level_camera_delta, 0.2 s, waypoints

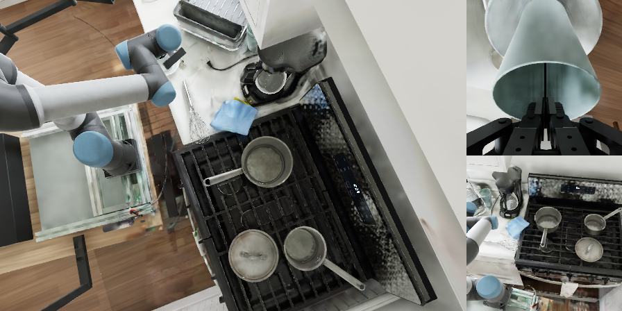R -308 948 579, -41 82 40, -70 -1 -71, 3. Camera 1092, 0 99 15, 100 0 0

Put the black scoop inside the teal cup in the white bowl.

R501511500500500500497
